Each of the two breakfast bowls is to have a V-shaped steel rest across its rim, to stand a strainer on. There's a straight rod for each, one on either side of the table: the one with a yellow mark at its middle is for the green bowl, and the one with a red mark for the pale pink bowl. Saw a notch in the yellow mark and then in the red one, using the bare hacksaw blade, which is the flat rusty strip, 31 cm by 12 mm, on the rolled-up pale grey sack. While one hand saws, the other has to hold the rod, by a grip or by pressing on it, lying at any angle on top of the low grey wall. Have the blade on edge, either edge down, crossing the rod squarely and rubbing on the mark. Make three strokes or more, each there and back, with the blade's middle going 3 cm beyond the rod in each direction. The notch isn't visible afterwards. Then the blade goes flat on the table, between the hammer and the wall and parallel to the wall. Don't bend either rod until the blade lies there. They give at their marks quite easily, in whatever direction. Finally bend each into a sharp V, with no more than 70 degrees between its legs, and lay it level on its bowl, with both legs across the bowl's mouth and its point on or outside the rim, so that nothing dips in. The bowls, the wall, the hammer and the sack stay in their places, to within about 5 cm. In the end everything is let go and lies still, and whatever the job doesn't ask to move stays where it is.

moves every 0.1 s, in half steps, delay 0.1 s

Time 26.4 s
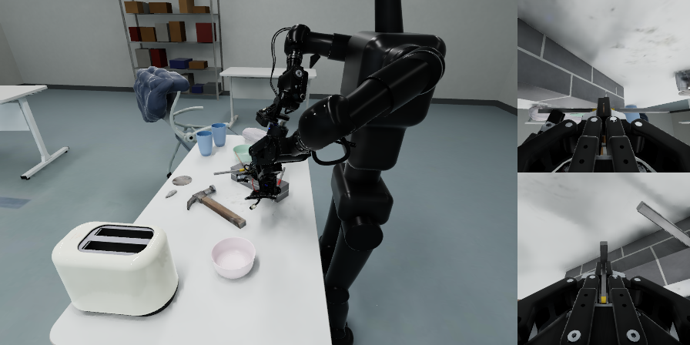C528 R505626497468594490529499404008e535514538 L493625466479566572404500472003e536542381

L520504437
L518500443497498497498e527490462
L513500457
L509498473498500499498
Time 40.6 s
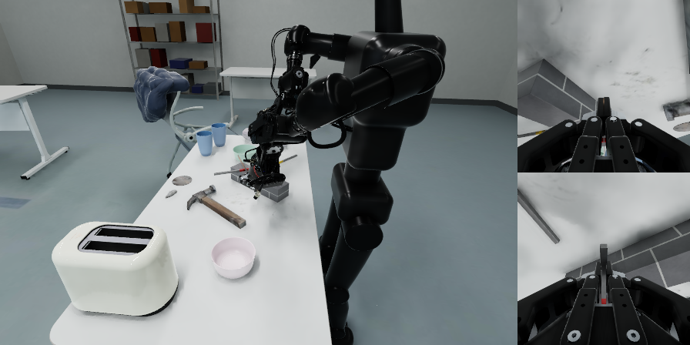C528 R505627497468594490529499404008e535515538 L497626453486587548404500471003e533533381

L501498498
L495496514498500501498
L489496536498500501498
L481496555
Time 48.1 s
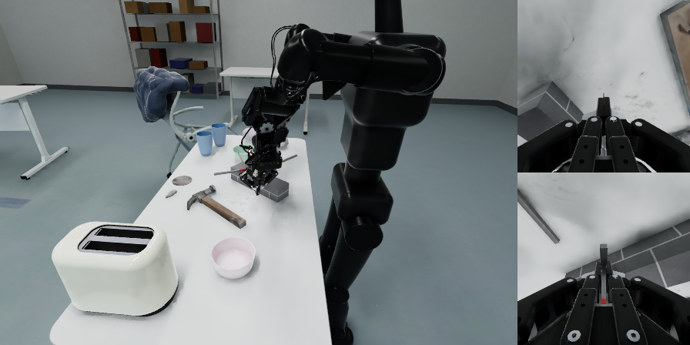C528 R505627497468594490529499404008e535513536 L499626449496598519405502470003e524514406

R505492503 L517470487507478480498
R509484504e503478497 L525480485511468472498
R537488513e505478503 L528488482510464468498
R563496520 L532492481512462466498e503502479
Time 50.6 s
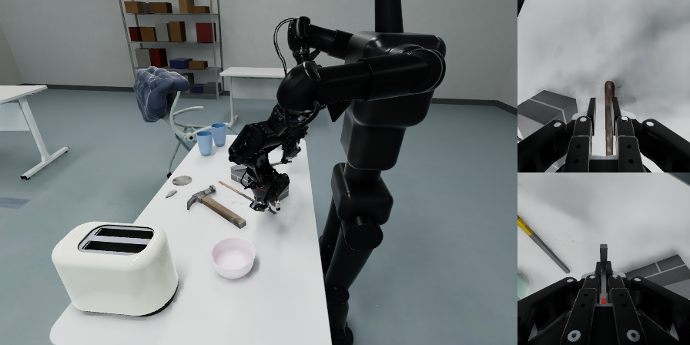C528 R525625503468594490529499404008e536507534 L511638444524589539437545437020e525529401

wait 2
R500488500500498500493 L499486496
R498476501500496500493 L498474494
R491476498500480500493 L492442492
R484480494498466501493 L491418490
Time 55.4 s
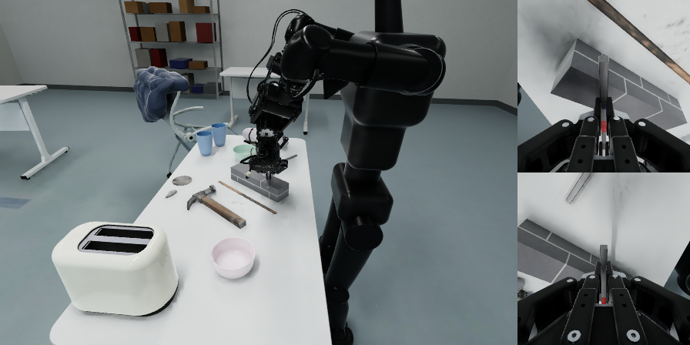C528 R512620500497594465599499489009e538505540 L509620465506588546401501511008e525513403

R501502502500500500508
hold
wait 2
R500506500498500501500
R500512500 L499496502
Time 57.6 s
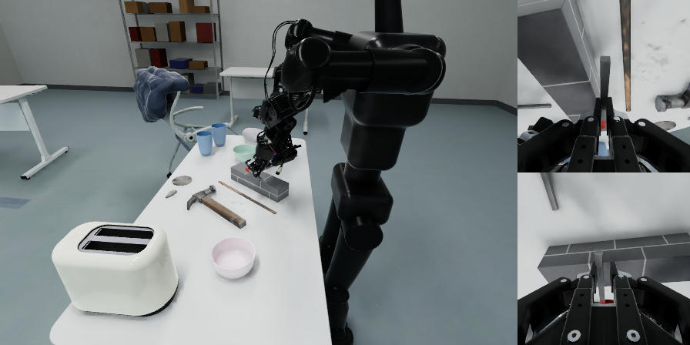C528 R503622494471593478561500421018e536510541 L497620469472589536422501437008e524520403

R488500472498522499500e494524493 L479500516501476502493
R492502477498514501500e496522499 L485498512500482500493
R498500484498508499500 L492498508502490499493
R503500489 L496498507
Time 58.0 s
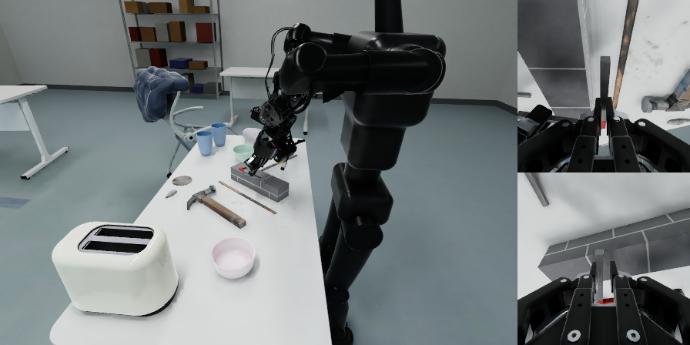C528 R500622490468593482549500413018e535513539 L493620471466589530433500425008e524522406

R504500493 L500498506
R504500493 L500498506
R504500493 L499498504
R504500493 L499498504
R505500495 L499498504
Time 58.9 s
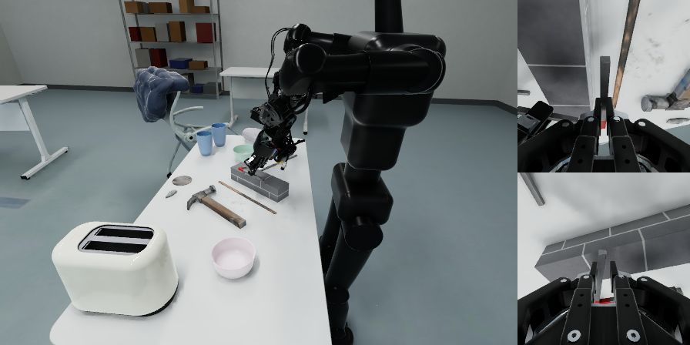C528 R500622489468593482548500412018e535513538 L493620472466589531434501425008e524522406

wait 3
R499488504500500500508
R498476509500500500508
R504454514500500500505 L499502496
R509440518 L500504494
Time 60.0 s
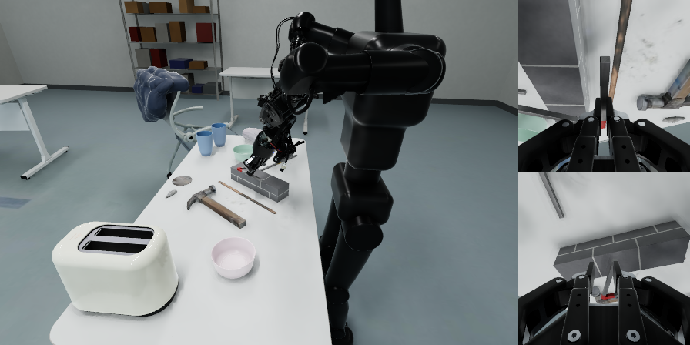C528 R508612499469593479553498415026e541504550 L492620468465588531435501424008e525521403

R564514617502492499505 L488498383500486500493
R564514615502494499505 L489498373500484500493
R564516617502494499505 L487500367500482500493
R566514615502494499500 L490500368499484498493
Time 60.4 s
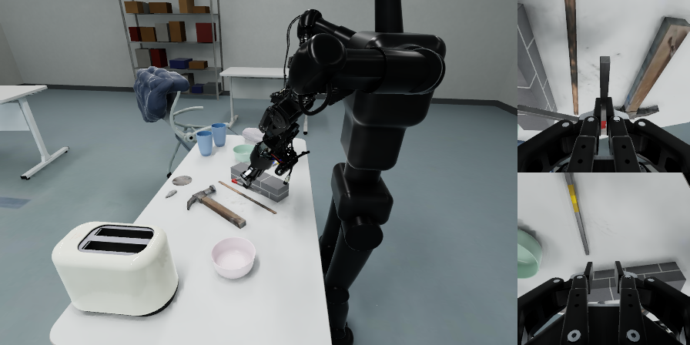C528 R522615520471593476561499421031e552501566 L489619445461588528442501418008e529517388

R564516615502496499500 L492502368499484498493
R561514612502494499500e592502565 L490500368499482498493
R546534593e560520546 L489502366499482498493e554498432
R532554574502502501500 L487500365498482501493e556502438
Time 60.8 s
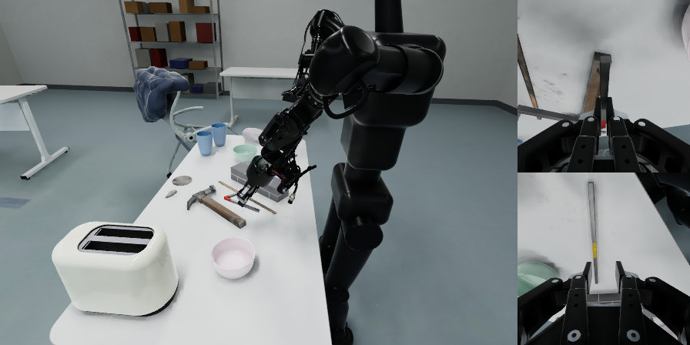C528 R535618541473593474567498425032e566502578 L487619419459588524451501413008e538514374

R521564542 L491502364500480500493
R511568526 L492502368500482500493
R503550510 L490502370498484499493
R501534510 L490502378499484498493
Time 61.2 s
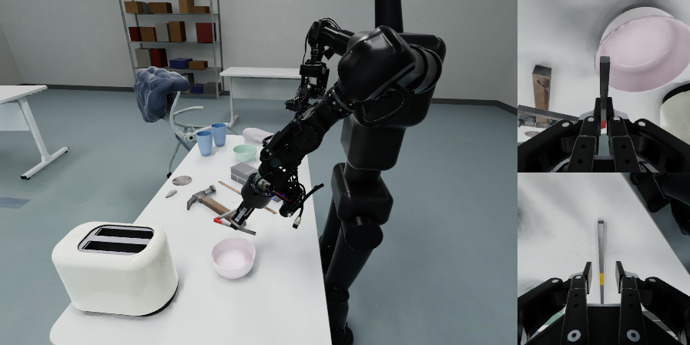C528 R539630547473593474567499425032e565510580 L484619393456588519461501408008e547514365

R498516507 L494516406500488500493
R496506509 L498532430498490501493
R496500507 L503536466
R496500507 L505532488
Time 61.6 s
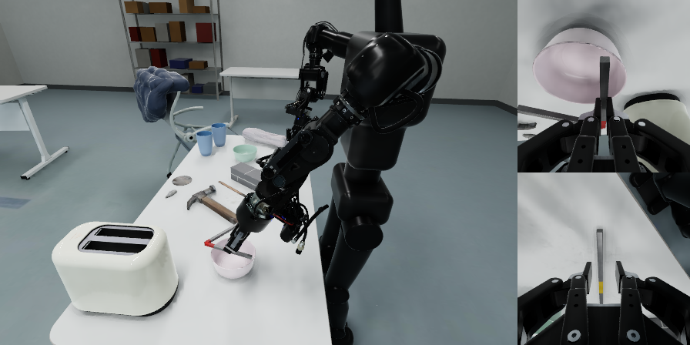C528 R539633548473593474567498425032e563513579 L482622376454588516468500405008e549515362

R496500507 L506518498e501516498
R496500507 L506508498e505510495
R498500507 L503502497
R498500507 L503502495
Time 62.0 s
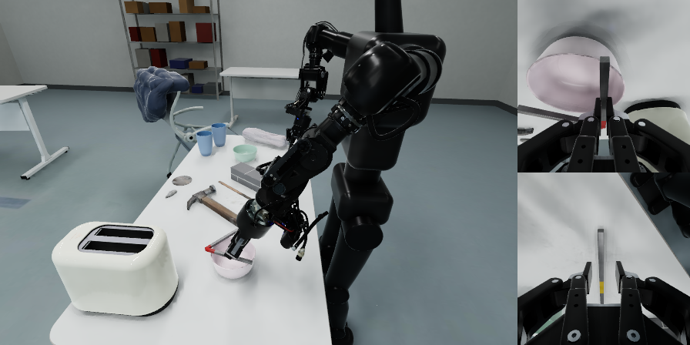C528 R539633548473593475567499425032e563513579 L482625376455588516468501405008e549518362

R499500504 L503502497
L503502497
hold
hold
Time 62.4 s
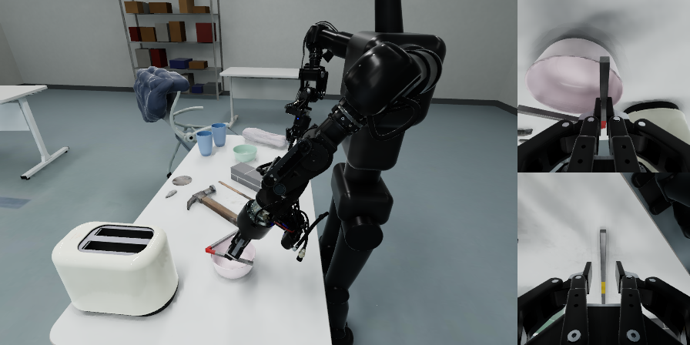C528 R539633548473593475566499425032e563513579 L482625375455588515469500405008e549518362

hold
R500510500 L500504500
R500520500 L500508500
R501526498 L498510501499500498493
R501528498 L499510502
R501522498 L499510502
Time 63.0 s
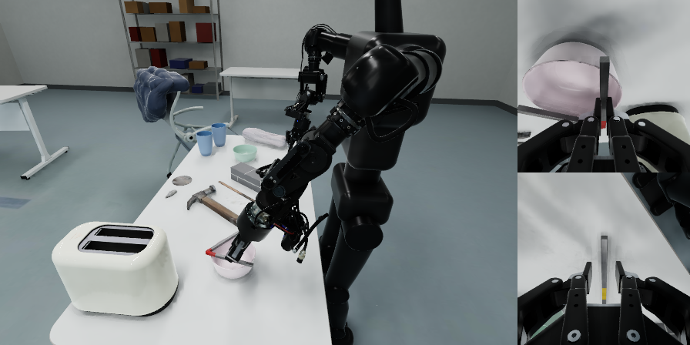C528 R539637549473593475566500425032e561516579 L482626375456588515469500405008e548519363

R499516498 L499510502499500498493
R499508498499500498468 L499504502499500498515
R499504498499498498468 L499500502500502500515
R499502498500498500481 L498500501500502500511
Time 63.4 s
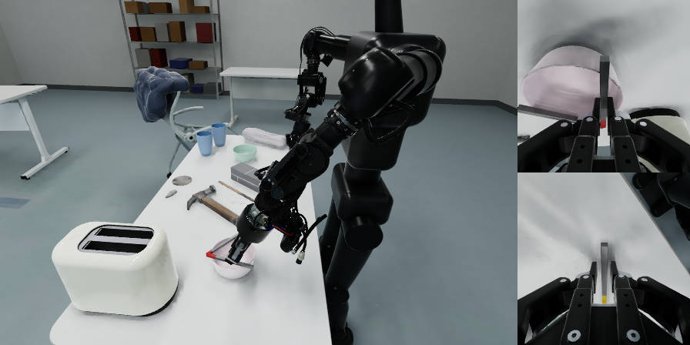C528 R539640549473593475566499425013e560519578 L483628375457589515469500405014e547520363

R499500498500500500493
R499500498500500500493
R501500496500500500493
hold
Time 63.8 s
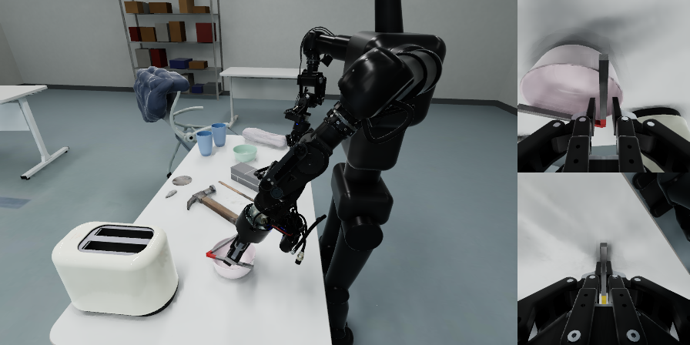C528 R539640549473593475566499425008e560518578 L482628375456589515469500405021e547520363

hold
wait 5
R500486500 L498484501
R500470500 L498468501
R499434502 L501444512501504502500
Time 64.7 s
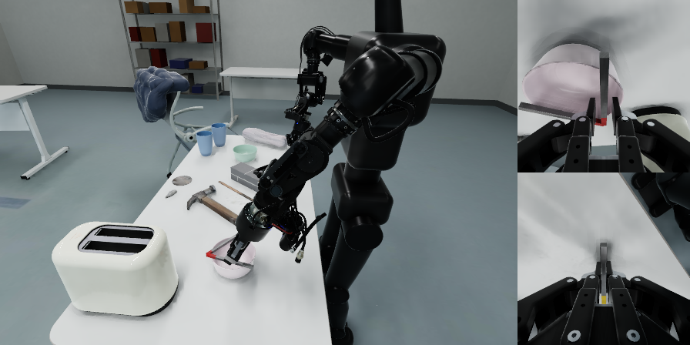C528 R539638548474593475567499426008e561516578 L482626375457589515468500405021e548518363

R497406503 L506428523501510502500
R480412480499492502493 L516444560502528501500
R471430462499484502494 L524466589502542501500
R456460429499470502493e476482479 L536482611502552499500
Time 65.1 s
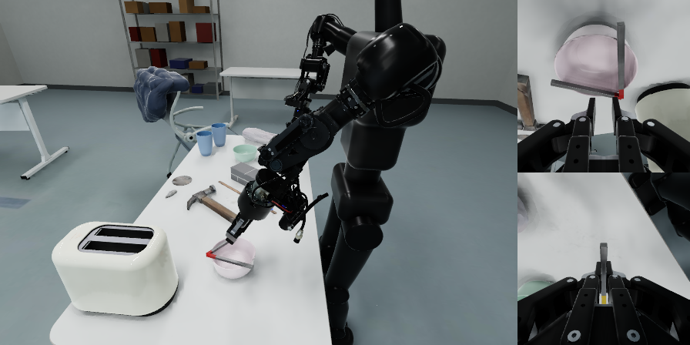C528 R538622546475593474570499429008e566504579 L485615384459589521454500411021e552512361

R441486404499460502493e435504459 L538486618502556499500
R435498387499452502493 L537488625502556499505
R437502386500450500493 L537488623502556501505e477506516
R439502386500452500493 L539488624502558501505e472510520
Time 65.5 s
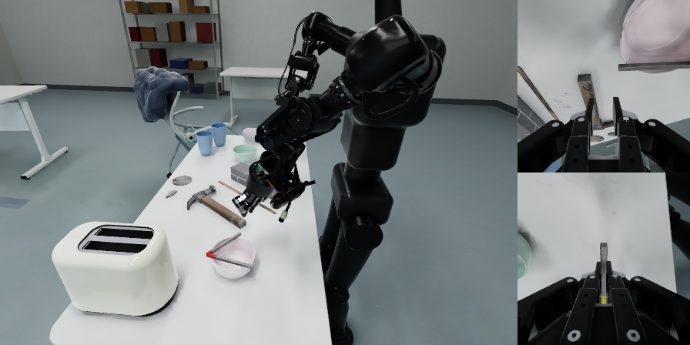C528 R527619526484593467588499452008e555503570 L492612407471589535423500437024e549510364

R438502390501454502493 L543490623502556499500
R449502410501462502493 L543492621501558498500
R456502427501470502493e465524447 L539488622502558499500
R471502454500480500493e479520466 L534488619502556501500
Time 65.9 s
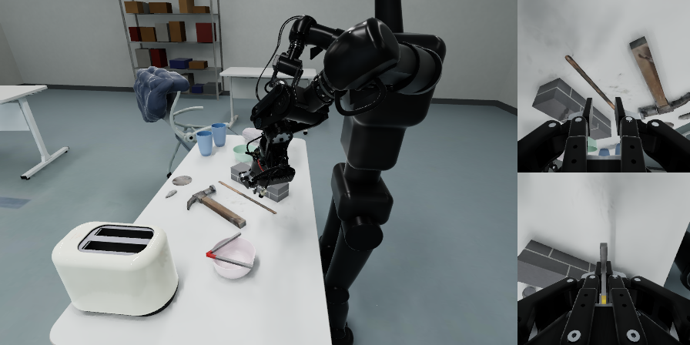C528 R516619505494593464598499481008e542506555 L501611432489589544403501474027e541511371

R480500470500488500493 L536488619502556501500
R491502488 L526504599500540500500
R495500495 L520518582500526500500
L511524551500512500500
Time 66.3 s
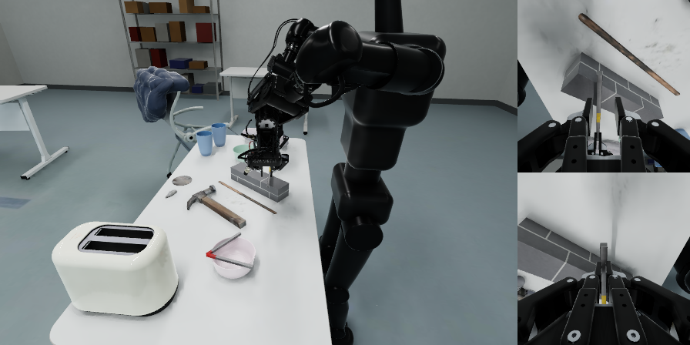C528 R513619500497593464599499489008e539509550 L507611453504589546400501507027e531512384

L508522529
L503512512
L503504505
hold
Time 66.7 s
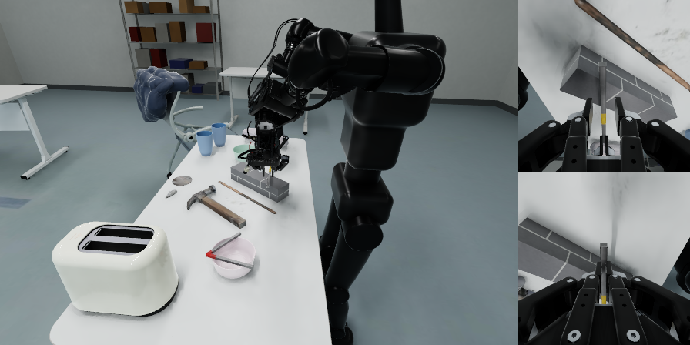C528 R513619500497593464599499489008e539509550 L508614458506589545401501511027e529515389

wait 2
L501510502
L501518502
L501528502
L502536501
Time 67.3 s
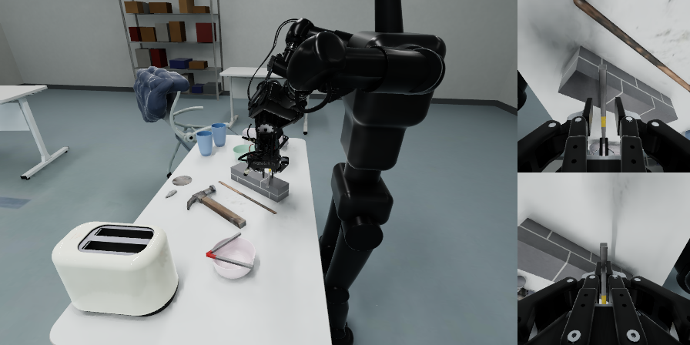C528 R512619500497593464599499489008e539509550 L508616459505589546401501511027e528517390

L502532499
L502522499
R498500501498508501493 L500510500500494500490
R496500501498514501493 L500504500500488500490
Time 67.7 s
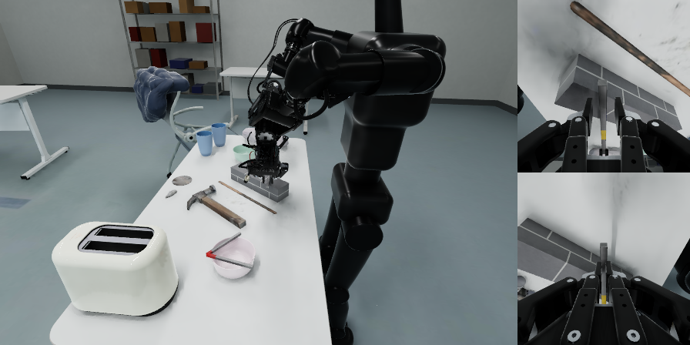C528 R512619500497593464599499488008e540509550 L508621459505589546400501510026e527520391

R496500499500524500493 L501502502500480500494
R491500498501532502493 L501500502502474499500
R487498499501536502493 L504500507501472498500
R487498499500536500493 L501500510501472496500
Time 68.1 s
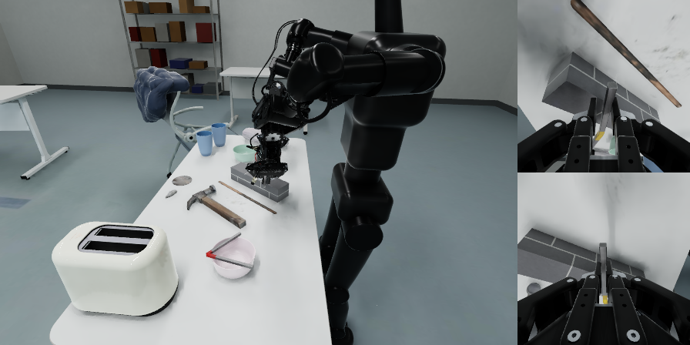C528 R511620499490593465595499470008e540509552 L506621459496589546400499493019e528521389

R487498497500534500493 L499500511501472498500
R486498493501534502493 L499502513501472498500
R483498492501534502493 L502502514501472498500
R483498492501534502493 L500502516499474498500
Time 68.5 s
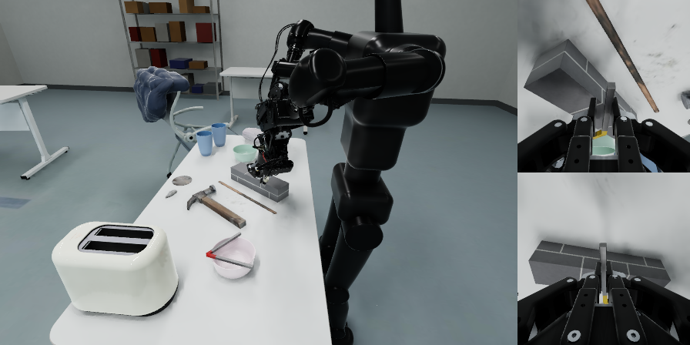C528 R509619498481593469584499446008e540511552 L503621461486588544405499470019e528524389

R483500490501534502493 L503504518501474496500
R482500488500532500493 L499504521501474498500
R481498484500532500493e495522495 L499504521501474498500
R477496483501534502493e494522491 L498502525501472498500
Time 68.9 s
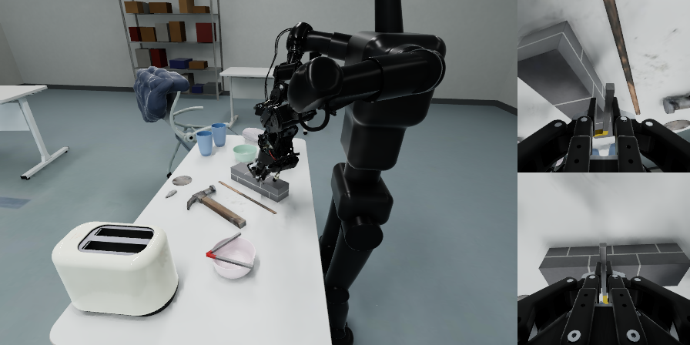C528 R506620496475593475568499427008e539513551 L501621464476588540413499450019e528527391

R476498481499534502493 L497502528501472498500e488508534
R472498481499534502493 L498502530501474498500e488504540
R475496482499526502493 L494500522500482500500
R478496487499518504493e491490467 L497500521499486498500
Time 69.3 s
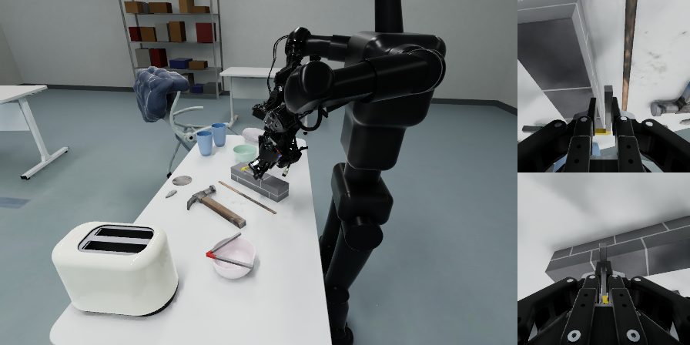C528 R502620493470594482548499412008e538517548 L498622468469588535425500433019e526529396

R487496491499510504493e493486475 L502500514501492498500
R491494496 L507500511
R495496497 L507500504
R495496497 L507500504
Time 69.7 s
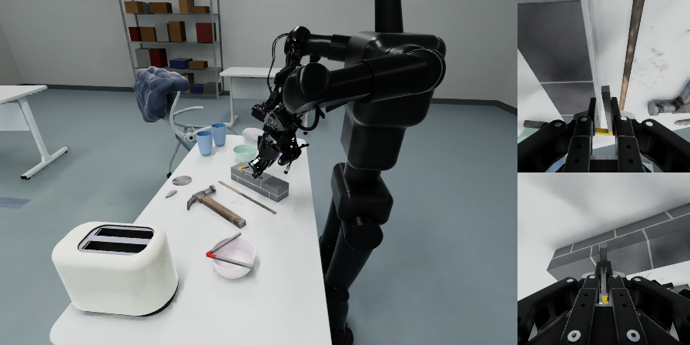C528 R501620492467593484542499409008e536516544 L498621470467589533429500429019e526530399

R495496497 L507500504
R495496497 L507502504
R498496499 L507502502
R498498499 L504502501
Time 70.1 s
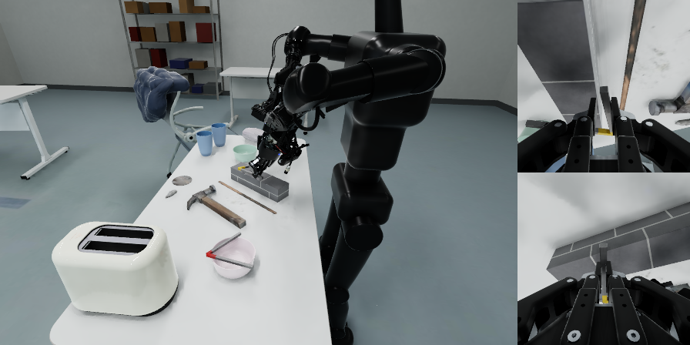C528 R500620492467593484542499409008e536516544 L498621470467588533429500430019e526530399

hold
hold
hold
L499488496500500500507
L498474492500500500507
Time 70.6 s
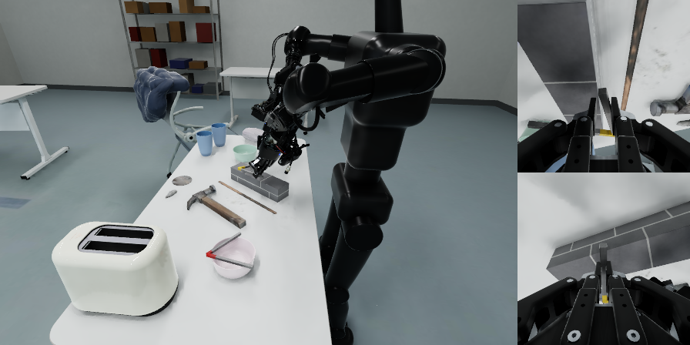C528 R500619492467593484542499409008e536516544 L499621470468589534429501430020e526530398

L502450483499500502506
R503502503e497482480 L503432474e504434476
R502502516501502498493e498476486 L507444440499500504506e516432450
R498500530 L507462409500500506505
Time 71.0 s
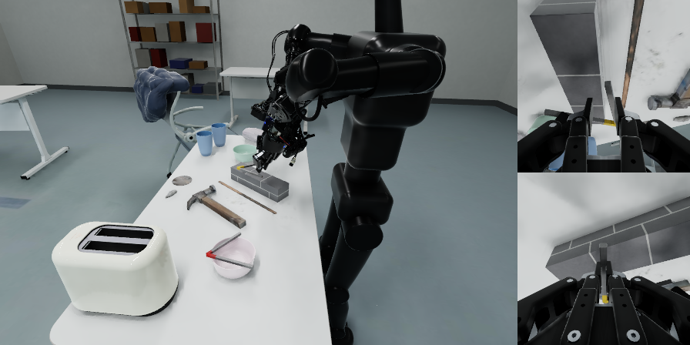C528 R499619492466593483542499409008e537514544 L502613466470589534428502431027e527523393

R495500559501508498493 L513478387499496502510
R492500585500514500493 L518480381501496502507
R488500609500518500493 L513484395499496502508
R488502619499518498493 L509488411499496502505
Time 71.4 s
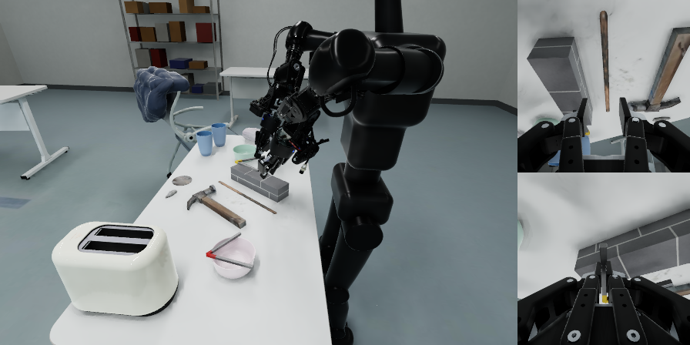C528 R497618505465592486536500407008e539512550 L507608445469589534428502431038e536515376

R488502625499518498493 L501490442
R486500626499520498493 L498492461
R484500626500520500493 L495494481
R483498624500520500493 L491496490
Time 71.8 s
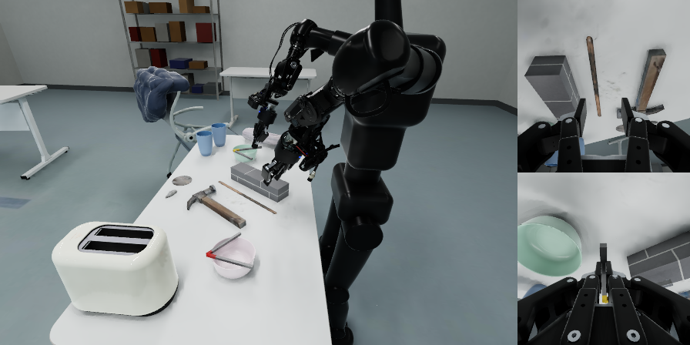C528 R493618530463593490525499403008e546510562 L510607435469589534428502430041e544512367

R488500617499520498493 L491496496
R487500607500518500493 L491496496
R492518581500512500493 L491498496
R496532557498510501493e506530515 L493498496
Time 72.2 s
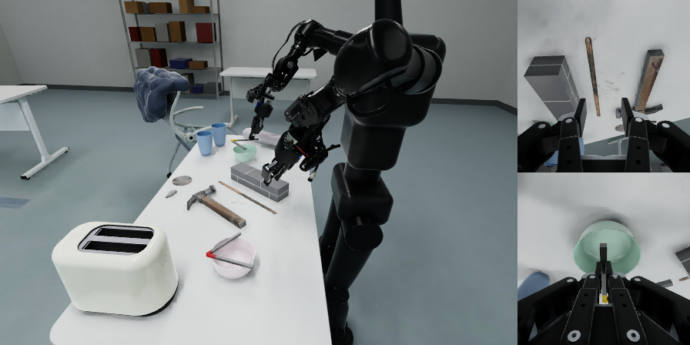C528 R490618552462592495513500401008e551510569 L509607435469589534428502430041e545512367

R501532527498506499493e500530508 L493498498
R502526508 L495500497
R501514496
R502506493 Le497492505
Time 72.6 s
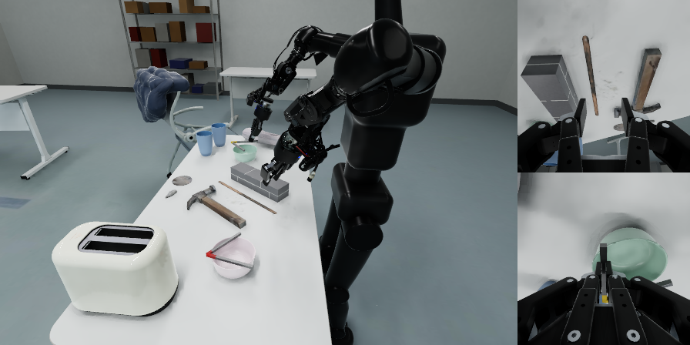C528 R489624559462592496510500400008e552515570 L509607435468588534428501430041e545512367

R500500494 Le497492505
R501500496
R501500496
R501500496
